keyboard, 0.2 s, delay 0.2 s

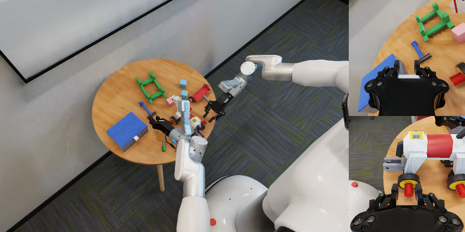R 153 876 503, -64 51 -57, -67 0 75, 26. L -77 850 479, -60 37 71, 75 56 35, 28. Camera 932, 0 86 50, 100 0 0

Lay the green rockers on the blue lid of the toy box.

L> a11 f17 w40 i4 q1 l8
